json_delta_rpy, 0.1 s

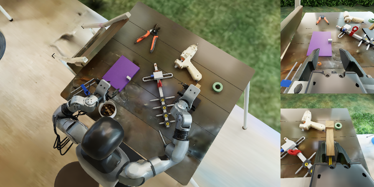R 448 -134 150, 76 -1 -65, -1 -100 0, 16. L 266 194 113, 87 -3 -49, -3 -100 1, 54. Camera 51 -151 1237, 23 19 -96, 61 -79 -1

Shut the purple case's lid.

{"right": {"position": {"x": 0.2, "y": -2.4, "z": -0.2}, "rotation": {"roll": -0.2, "pitch": 0.2, "yaw": -0.4}, "grip": 0.00}, "left": {"grip": 0.67}}
